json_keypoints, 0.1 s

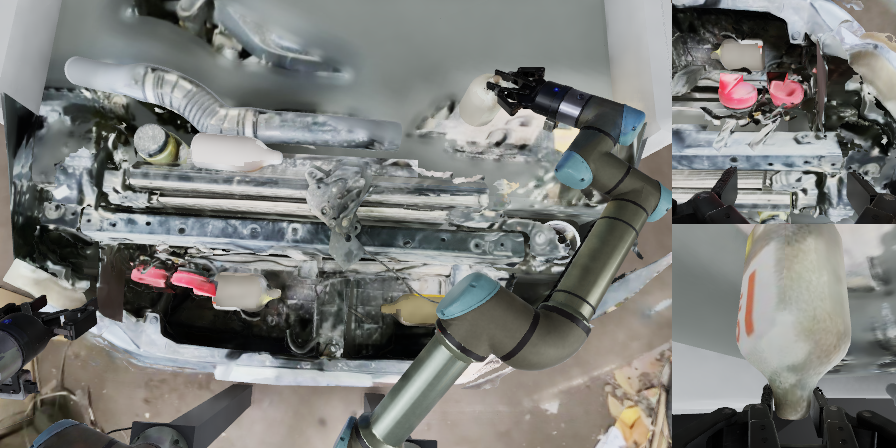R 945 -469 535, 53 75 -40, -82 58 0, 33. L 367 358 709, 47 -1 -88, 1 100 0, 88. Camera 357 -122 1530, 21 2 -98, 6 -100 0
{"right": {"points": [881.9, -558.3, 582.8, 967.2, -484.1, 534.6, 923.6, -453.2, 534.7]}, "left": {"points": [310.8, 359.3, 815.5, 367.6, 411.8, 709.2, 366.1, 304.2, 709.7]}}

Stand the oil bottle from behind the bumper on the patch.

{"right": {"points": [881.7, -559.3, 581.0, 953.4, -475.5, 532.7, 937.0, -463.8, 532.7]}}
